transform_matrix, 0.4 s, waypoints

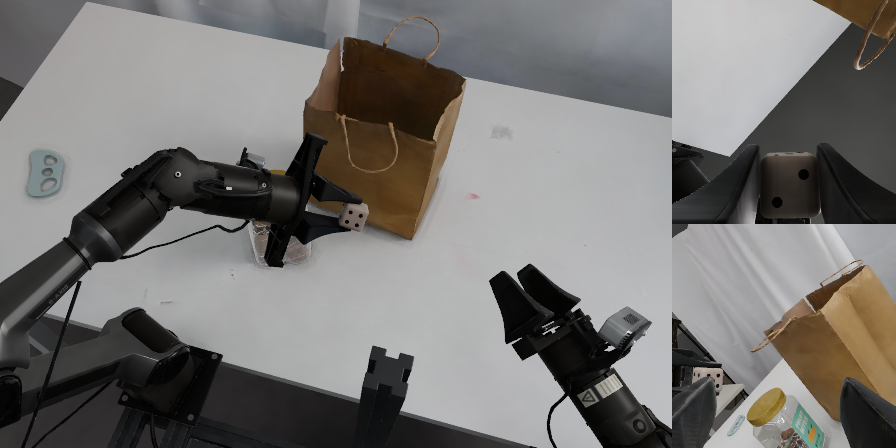R 162 -131 282, 69 71 10, 60 -50 -62, 66. L 193 88 287, 39 -76 -52, 68 -15 72, 29. Camera -179 -7 909, 49 14 -86, 28 -96 1
right matrix: 0.393 0.602 0.695 0.162 -0.494 -0.499 0.712 -0.131 0.775 -0.624 0.101 0.282; gripper: 0.066
left matrix: 0.625 0.675 0.391 0.193 0.636 -0.152 -0.756 0.088 -0.451 0.722 -0.525 0.287; gripper: 0.029

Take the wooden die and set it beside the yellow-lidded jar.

right matrix: 0.498 0.631 0.595 0.166 -0.579 -0.269 0.769 -0.109 0.645 -0.728 0.232 0.325; gripper: 0.065
left matrix: 0.557 0.728 0.400 0.206 0.486 0.105 -0.868 0.022 -0.674 0.677 -0.295 0.343; gripper: 0.000
